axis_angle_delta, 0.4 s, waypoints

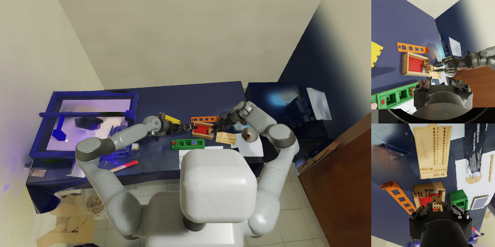R 598 -148 75, 3 58 -81, -97 20 11, 27. L 551 -24 187, 25 -80 -55, -20 -60 78, 44. Camera -87 24 1347, 50 0 -86, -1 -100 -1

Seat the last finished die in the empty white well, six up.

right position: -0.2 -0.2 -1.6; rotation: -0.02 -0.05 1.00 0.5; gripper: 0.0
left position: 0.0 0.0 0.0; gripper: 4.5
